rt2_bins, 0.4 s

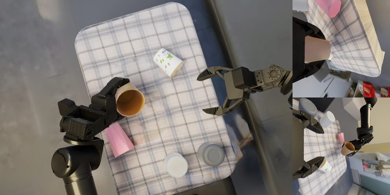R 405 -135 152, 7 82 -56, 98 -16 -11, 87. L 485 62 98, 29 -66 -69, 82 -20 53, 76. Camera 363 41 1169, 8 -2 -100, -30 -95 0

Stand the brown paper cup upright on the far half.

0 168 139 118 106 130 73 56 149 135 119 105 164 169 53
